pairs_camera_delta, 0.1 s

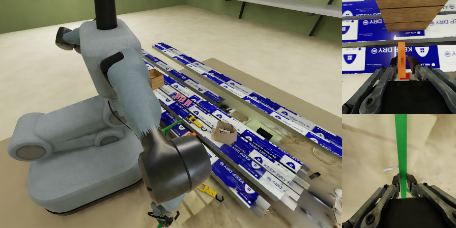R -46 533 741, -10 79 61, 81 42 -41, 18. L -338 -278 1466, 42 40 82, 60 55 -58, 27. Camera 973, 0 -71 -71

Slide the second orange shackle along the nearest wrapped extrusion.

R: position x=+1 y=-4 z=+4 rotation rx=+0.5 ry=-0.1 rz=-0.1 grip=-17 | L: position x=+0 y=+1 z=+2 rotation rx=+0.0 ry=+0.3 rz=+0.3 grip=-27
